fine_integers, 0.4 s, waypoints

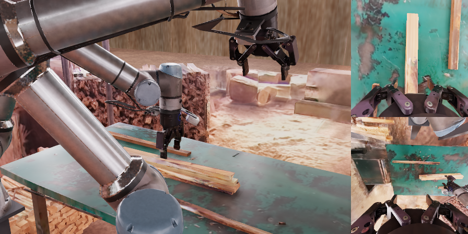R 372 -370 426, 47 1 -88, -1 100 1, 88. L 516 0 84, 0 0 -100, 100 7 0, 88. Camera -405 -634 570, 79 53 -30, 55 -83 0
37230,-36999,42589,-127,26488,137,8760,51637,44,8360,-21468,-22926,-72,8760

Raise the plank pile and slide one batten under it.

37231,-36999,42589,-127,26487,137,8760,51680,-293,8149,-21634,-22836,-38,8760
